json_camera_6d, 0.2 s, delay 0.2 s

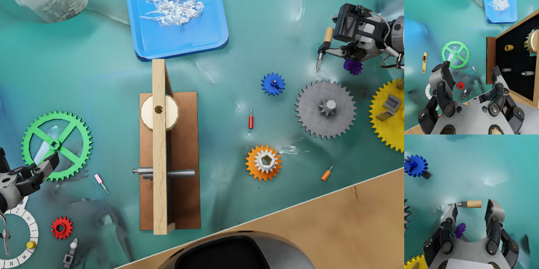R 296 -221 938, -66 -15 74, 26 -97 3, 65. L -296 44 718, 17 -49 86, 97 -8 -24, 85. Camera 946, 0 -18 -98
{"right": {"position": [0.296, -0.221, 0.938], "rotation": [-0.708, -0.212, -0.674, 0.257, -0.966, 0.034], "gripper": 0.065}, "left": {"position": [-0.296, 0.044, 0.718], "rotation": [-0.181, -0.871, -0.457, 0.968, -0.075, -0.240], "gripper": 0.085}}

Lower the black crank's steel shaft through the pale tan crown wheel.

{"right": {"position": [0.292, -0.221, 0.949], "rotation": [-0.710, -0.210, -0.673, 0.255, -0.966, 0.033], "gripper": 0.064}, "left": {"position": [-0.296, 0.044, 0.718], "rotation": [-0.180, -0.871, -0.457, 0.968, -0.074, -0.241], "gripper": 0.086}}
